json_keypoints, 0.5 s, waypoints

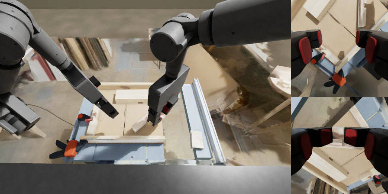R 496 -72 139, 6 3 -100, -74 67 -2, 3. L 520 192 189, 17 -19 -97, -77 -64 -1, 106. Base. Camera 137 0 740, 62 1 -78, 1 -100 0
{"right": {"points": [488.9, -75.7, 258.8, 504.4, -79.2, 139.3, 487.5, -64.0, 138.9]}, "left": {"points": [499.0, 214.3, 304.6, 471.4, 151.6, 187.7, 568.2, 232.1, 189.4]}, "base": [0.0, 0.0, 0.000]}

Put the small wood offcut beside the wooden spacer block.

{"right": {"points": [512.7, -65.7, 213.0, 525.2, -68.2, 93.2, 511.0, -54.1, 93.1]}, "left": {"points": [498.9, 214.3, 304.6, 471.3, 151.7, 187.6, 568.2, 232.2, 189.5]}}
